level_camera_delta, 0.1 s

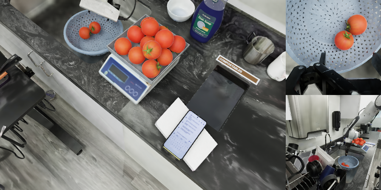R -148 664 674, -26 94 20, -93 -30 19, 79. Camera 672, 5 91 41, 100 -6 0

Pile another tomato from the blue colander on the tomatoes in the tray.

R494520509499505501499
